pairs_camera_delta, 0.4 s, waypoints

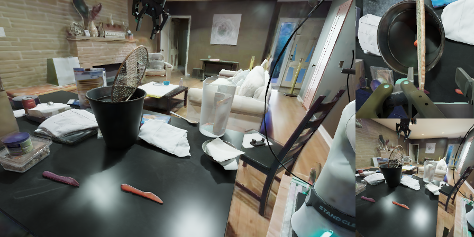R -124 -326 653, -38 70 61, 87 50 -3, 60. Camera 522, 6 -91 -41

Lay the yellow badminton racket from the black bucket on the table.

position x=-30 y=+39 z=+51 rotation rx=+0.0 ry=-0.8 rz=-0.4 grip=-1
